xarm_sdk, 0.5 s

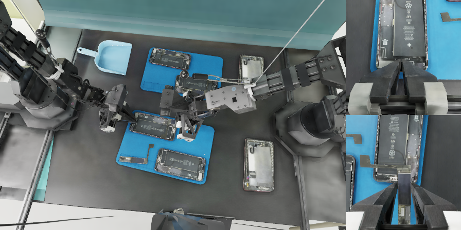R -37 -9 63, 3 43 -90, 100 -4 2, 18. L -31 154 21, -8 -70 -71, -99 11 1, 0. Camera -320 -8 778, 39 2 -92, 10 -99 2
right.set_servo_cartesian([-37.5, -8.6, 62.9, 178.7, -25.2, 88.5])
right.set_gripper_position(242)
left.set_servo_cartesian([-31.2, 154.3, 20.9, 179.5, -44.6, -96.1])
left.set_gripper_position(0)

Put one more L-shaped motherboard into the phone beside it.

right.set_servo_cartesian([-22.6, 87.3, 53.9, 177.0, -26.5, 84.9])
right.set_gripper_position(54)
left.set_servo_cartesian([-31.2, 157.1, 17.1, 179.7, -43.5, -96.5])
